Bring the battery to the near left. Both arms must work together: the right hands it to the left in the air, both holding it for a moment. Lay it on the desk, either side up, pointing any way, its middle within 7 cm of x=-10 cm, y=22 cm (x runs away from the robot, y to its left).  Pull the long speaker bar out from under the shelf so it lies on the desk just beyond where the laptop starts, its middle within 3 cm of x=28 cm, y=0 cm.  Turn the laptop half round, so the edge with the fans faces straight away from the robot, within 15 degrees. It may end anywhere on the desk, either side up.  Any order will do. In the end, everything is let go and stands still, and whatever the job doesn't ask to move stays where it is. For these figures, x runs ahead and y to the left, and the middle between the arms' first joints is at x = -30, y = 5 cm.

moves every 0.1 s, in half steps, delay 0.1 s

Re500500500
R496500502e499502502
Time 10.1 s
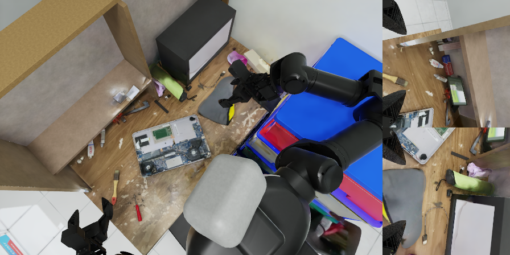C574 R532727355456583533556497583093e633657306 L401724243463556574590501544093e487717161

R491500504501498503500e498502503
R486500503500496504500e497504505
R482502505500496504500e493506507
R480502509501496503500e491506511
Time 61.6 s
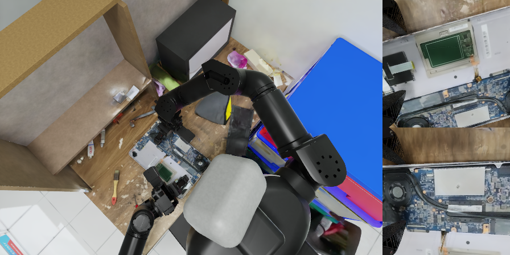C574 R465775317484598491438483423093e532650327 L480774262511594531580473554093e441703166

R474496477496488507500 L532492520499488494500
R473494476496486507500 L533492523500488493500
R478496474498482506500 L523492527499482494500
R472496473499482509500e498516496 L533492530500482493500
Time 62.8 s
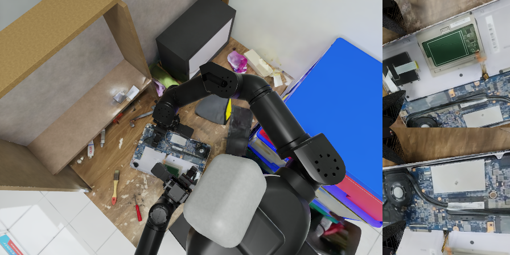C574 R457775315477597490462482410093e530653325 L490774266510596525562474574093e452712172

R499500494 L491500499
R499500494 L491500499
R499500494 L496500502
R499500494 L496500502
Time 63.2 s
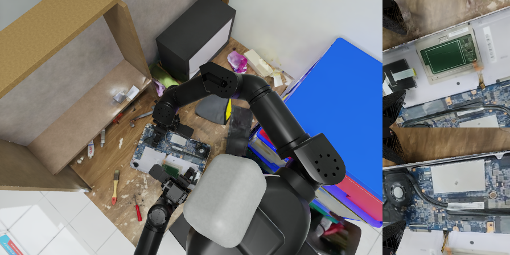C574 R457775315477597490462482409093e530654325 L489774265509597524561475575093e451712171

R498500503497504498500 L493504512496502502500
R498500511496508495500 L491508522491506506500
R497500505498506496500 L494502525497504505500
R497502498 L501496517
R496502491499496502500e508516503 L504498512498494496500e484494518
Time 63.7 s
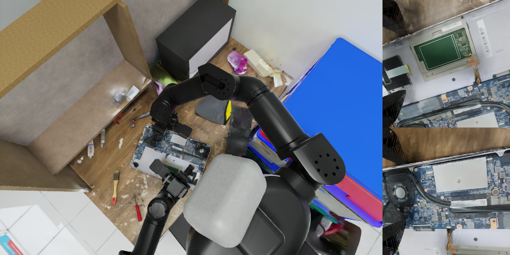C574 R456775316479597489459481411093e529654324 L488775268508597521563479575093e451713176

R492500486500492504500e510518504 L506498516494490494500e485496528
R485500483500488507500 L510500521492484490500
R481500481500482507500 L518498528490478486500
R476498478501478510500 L525496535492474483500
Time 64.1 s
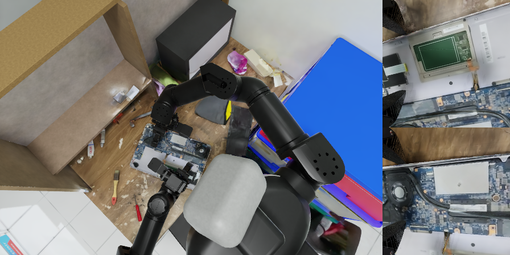C574 R456776316478597489466482408093e530656324 L488775269510598515555483582093e450713180

R473496471500476512500 L533494542495472478500e508506536
R477496464498474511500e499510497 L528494539495470478500e500502533
R484500469499476509500e503514499 L511494538494472484500
R485498472496488507500 L510494532499484490500
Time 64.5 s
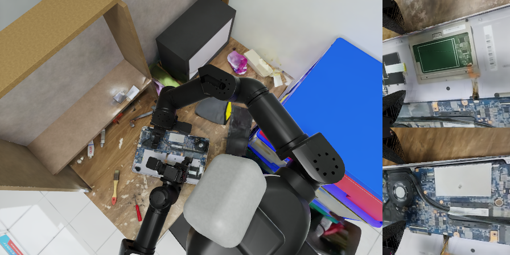C574 R452776314474596488484484403093e529656323 L493776273521597509534484593093e453715185

R485498464496486507500 L513492536502482489500
R490500463496480507500 L507494538500474488500e493496519
R493500467495486504500 L507492533504482490500e480490520
R500500500500500500500 L500500500500500500500
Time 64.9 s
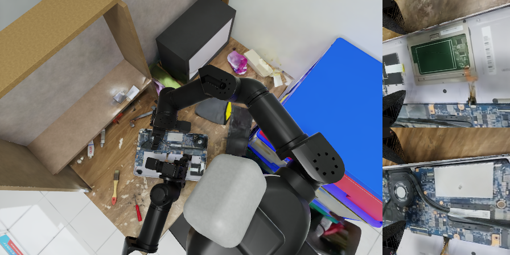C574 R450775312470594485494483402093e529657323 L495776275527596509522485596093e455715187

R500500500500500500500 L500500500500500500500
L501500503499494497500
L502500504
hold
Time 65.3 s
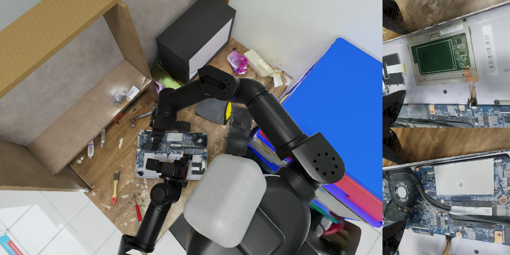C574 R449775312470594485495483402093e528657323 L496776276528595509520485597093e452714188

Le514508497
Le514508497
hold
hold
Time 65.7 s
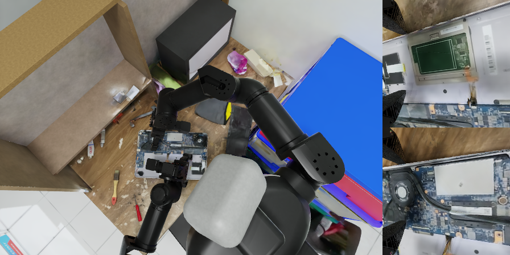C574 R449775312470594485495483402093e528657323 L496775276529595510520484597093e453715187

hold
hold
hold
hold
hold
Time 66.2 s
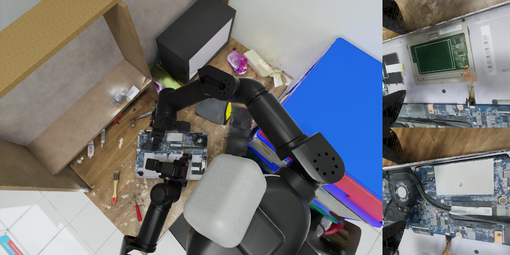C574 R449775312470594485495483402093e529657323 L496775276528595510520484597093e453715187

R508500505499508497500 L510498499502508504500
R516500512500516496500 L517494499505518510500
R514500509499510494500 L517492503506512506500
R504500500 L506494509e470484517
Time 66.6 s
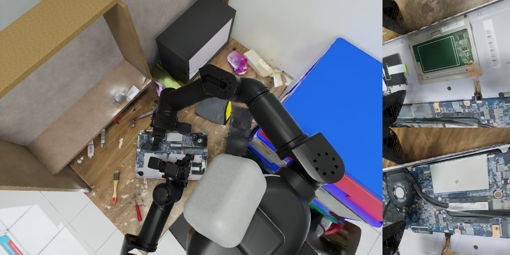C574 R451775312471595486489482402093e529657324 L497775275525596509526484595093e453715188

R495500497501496503500e506512502 L503494518502494497500e468482520
R491500492500492504500e506514502 L503492525503490495500
R487498487498488506500 L506492535504482490500
R482498484497484508500 L511492542503476488500
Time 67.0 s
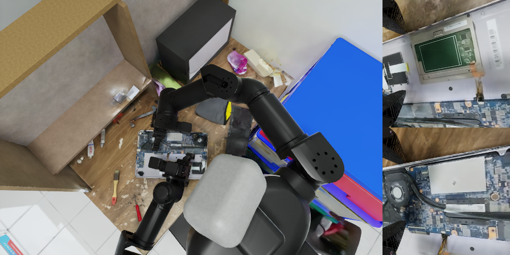C574 R451776312471595486493483402093e530658324 L498775276527596509522485596093e450713190

R500500500500500500500 L500500500500500500500
R500500500500500500500 L500500500500500500500
L500500507499494497500
hold
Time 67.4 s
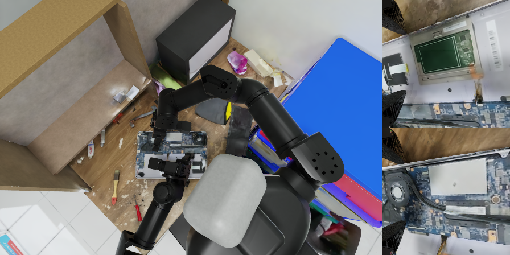C574 R451776311471594484498483402093e530658324 L498775277528596509519485597093e450713190

hold
hold
R499496513500508500500 L503500499503504502500
R498490525503516499500 L506502499505508503500
R498492522503514499500 L504500498503508502500
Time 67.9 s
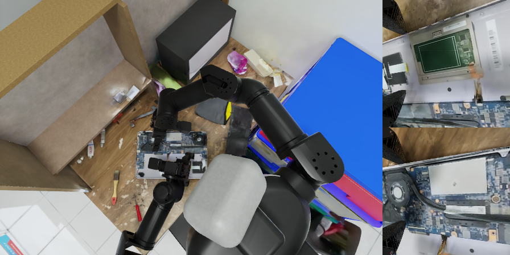C574 R451776311471594485495483402093e530658324 L499776277528596510520484597093e450713191

R498496511 L501496503e472484515
R500498500500502500500 L496492510503500502500e467480519
R499500497499500502500 L493492512
R498500499499498502500e508514503 L496490514504498500500
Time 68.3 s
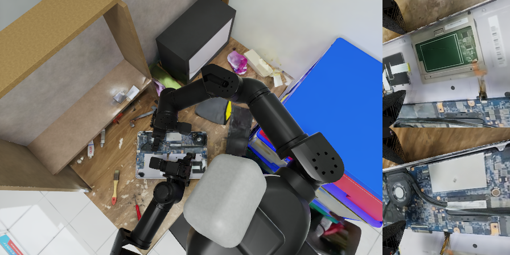C574 R451775311470594486492483402093e531658324 L499775277527596510523484596093e447711192

R497500498499496502500e506514502 L497490519504492498500
R492498497498494503500 L498490525503488495500e485490516
R487498494500488504500 L505490534503482492500e489490521
R485498490500486507500 L503492540503480492500
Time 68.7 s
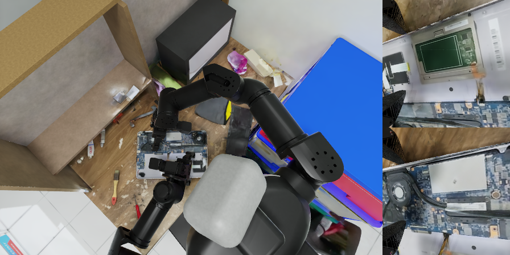C574 R450775311470594484497482402093e531660325 L500775278530595511516484597093e446711193

R488498490498488506500 L504492535504484493500
R490498486498488506500 L504490538505484492500
R491500487500486504500 L502492542504480490500e503500514
R489498484498484506500 L503490547505476492500e505500515
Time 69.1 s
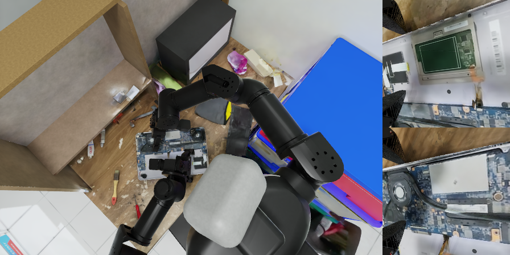C574 R448775310468593482507483402093e531660324 L502775282535593513503485599093e447711195

R492498486498490503500e503512499 L498490537507486497500
R499500487497490501500e504514500 L496490533507488497500
R496502488495488504500 L495492537505482496500
R494502484497486505500 L499492547508478495500
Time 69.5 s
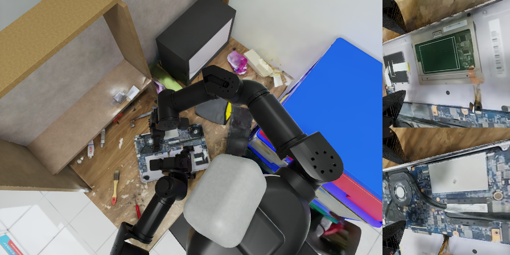C574 R447775309467592478517483403093e531661324 L503775286537591517493485599093e448712196

R500500500500500500500 L500500500500500500500
R500500500500500500500 L500500500500500500500
R499500502 L493500507
L496498500
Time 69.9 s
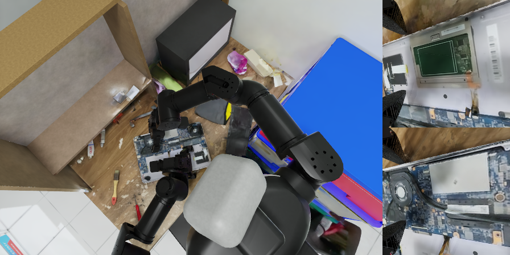C574 R446775308467591477521483404093e531661324 L503775287537591519488485598093e449712196

L498500496e498500496
hold
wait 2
R499500509501510498500 L502496504503506502500
R499502516500518496500 L503496507504514505500
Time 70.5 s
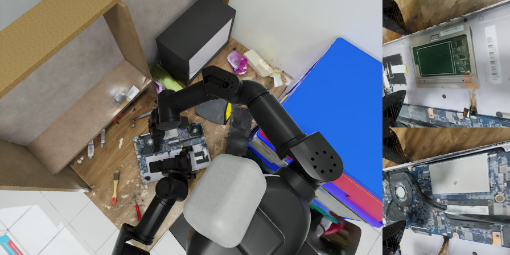C574 R446775308467591477520483403093e531661324 L503775286537591519488484598093e449712196

R502502508499510497500 L499494509504508505500
R500502500 L495494511
R498500499500498500500 L497494512503496499500
R497500498499496502500 L498494515503494499500e492494509
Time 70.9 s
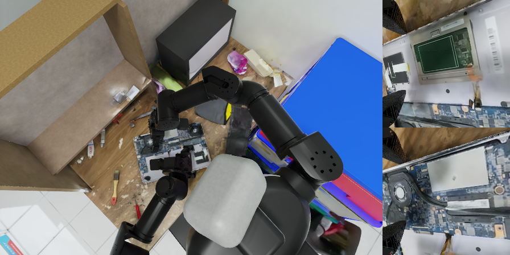C574 R446775308467592478515482403093e531661324 L503774287536591519493483598093e448712197

R493500493500492504500 L499494523504488498500e496498510
R490500489500490504500 L500492531505486496500
R493500489498492503500 L501492529507488497500
R494498484496492502500e502514497 L499494528507488497500
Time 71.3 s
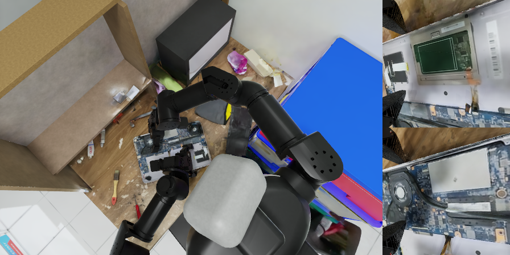C574 R446775308467591477520483404093e530662323 L503775289537590521485483597093e449712198

R494500484498490503500e504514498 L495494530506484499500
R490498482495490504500 L495492537507482497500
R494498484496494502500 L495492530506490499500
R498502492499494502500 L488494526504490500500
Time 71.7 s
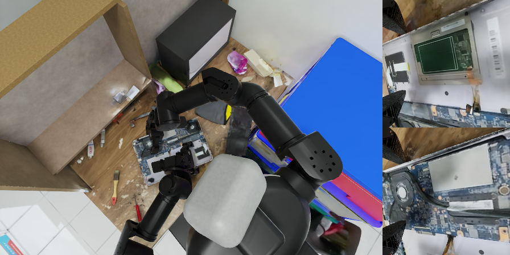C574 R444775305466590473528482406093e530663323 L505774292538589525476483596093e452713198

R498502489499492502500 L489494529504486500500
R497502486499492502500 L489494533506486502500
R498500485497492501500 L490492531506488502500
R500500486497492501500e504512498 L489492529506488502500
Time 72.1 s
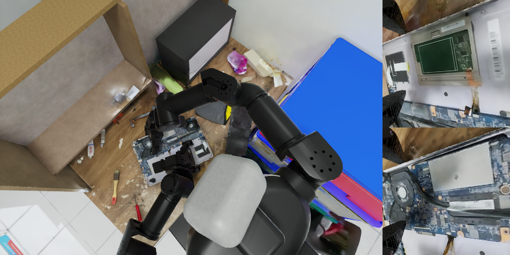C574 R443775304467590471533482407093e530663323 L505774295537589528470483594093e454714199

R502502494e507514500 L483494527506488502500
R500502493496498502500 L484494525505490503500
R501502491497496501500 L486494526505490503500
R501502491497496501500 L486494526505490503500
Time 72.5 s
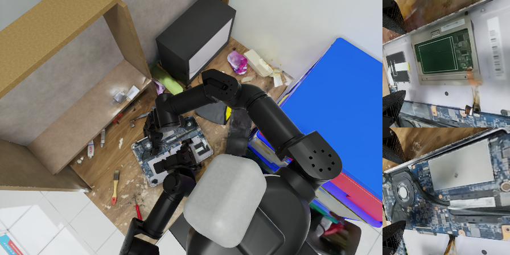C574 R443775303467589469537482409093e530665322 L505774298536588531465482592093e456715200

R503504492498494499500 L485494524503490502500
R504504490 L486494526505490503500
R503502488497496501500 L486494526507490504500
R503502488497494501500 L484494525505492503500
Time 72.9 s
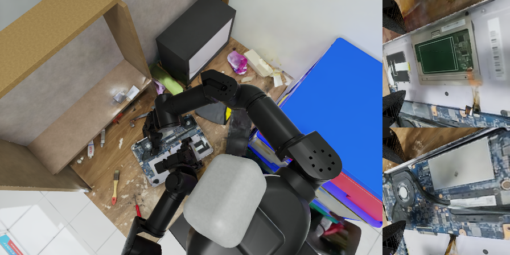C574 R442775302467589468540482410093e530665322 L505774300534588533460482590093e458716201

R505504492 L483494523503492502500
R505504496498496499500e506514499 L482496522505490503500
R504504493e506514499 L482494524507490504500
R504504490497498501500 L482494524504490505500e494494513
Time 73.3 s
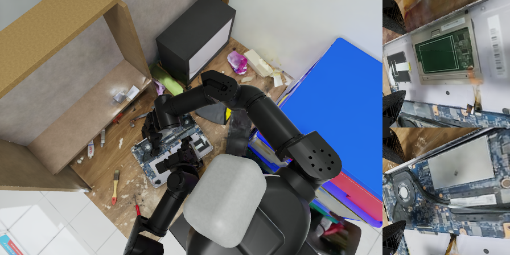C574 R442775301468588466543482412093e530666322 L506774301533588535457481588093e459716202

R504504493 L482494524505494503500e491494514
R504504493 L484492521507498504500
R507506497 L483494513504496505500
R507506497 L483494513502496504500
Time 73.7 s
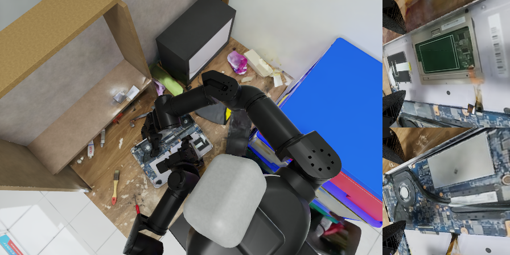C574 R442775300467588465544482412093e530666322 L506774303532588536455481587093e459716203

R508504498 L483494513
R508504498 L483494513
R507506497 L483494513
R507506500 L481494514
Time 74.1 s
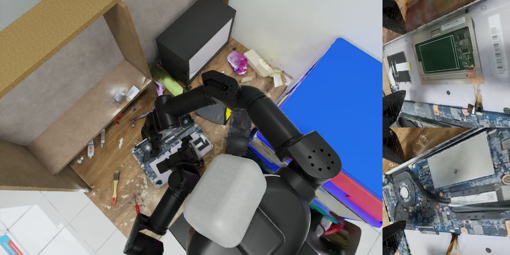C574 R442774300467588465544482412093e530666322 L506774303532588536455481587093e459716203

R507506500 L481494514
R501502510 L490498505
R495500518501502498500 L499500497502500501500
R494502520 L499500497
R493492522 L502492494
R492484523 L504484493
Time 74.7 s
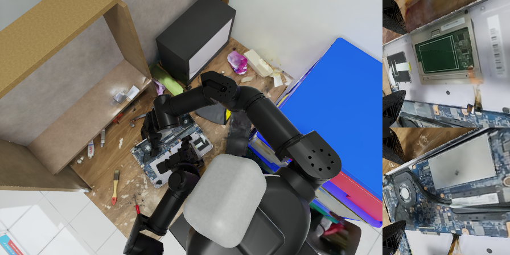C574 R442774300468588464545481413093e529666321 L505774302531588536454480587093e459716202

R492474521 L502478489504504500500
R495466516 L494474487510506499500
R489448517502506504500 L482460477519512500500
R484436521503510507500 L474448467526516500500
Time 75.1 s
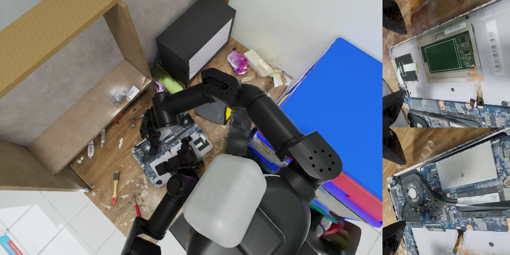C574 R441769301469588465544481412093e530663323 L505768300533585540458475587093e456715198

R482450522502512508493e523486519 L473462468523514501494
R482472522500514507493 L477482473516510501494
R485486519498514506494 L482488477513508499500
R485488519500514507500 L481488478513508499500
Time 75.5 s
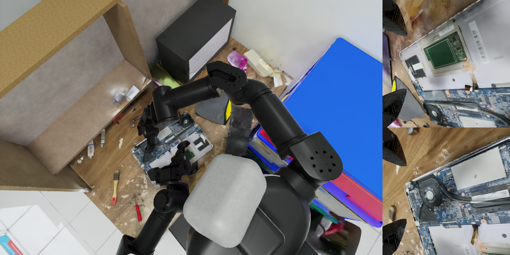C574 R438761303462587467538482409088e533661326 L501761295537578550466462586088e449712184

R485488519500512507500 L480490480512506500500
R485490516498512506493 L480492480512506500495
R482492522500516507493 L483492478514508500495
R483492523499516509495 L479494477513508501500
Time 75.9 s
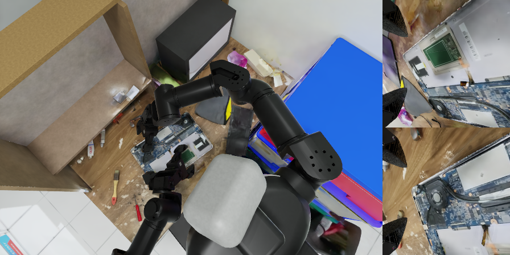C574 R435759304456585470532483407083e535662327 L497759292540573555470454583085e444708175

R484492521499516509500 L478494474512508500500
R486494522500516507500 L482492479512508500500
R484492518500514507493 L481494478512508500494
R484492521500516507493 L481494478512508500494
